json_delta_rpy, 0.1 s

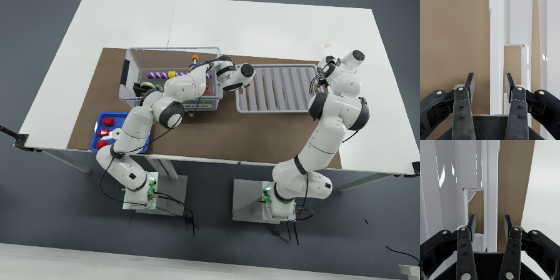R 690 -689 37, 20 3 -98, 10 -100 -1, 45. L 626 -122 45, 40 6 -91, 10 -100 -2, 44. Camera -240 -4 1171, 39 2 -92, 7 -100 1

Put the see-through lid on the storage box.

{"right": {"position": {"x": -0.2, "y": -0.1, "z": -0.4}}, "left": {"position": {"x": -0.4, "y": -0.4, "z": -0.4}, "grip": 0.51}}
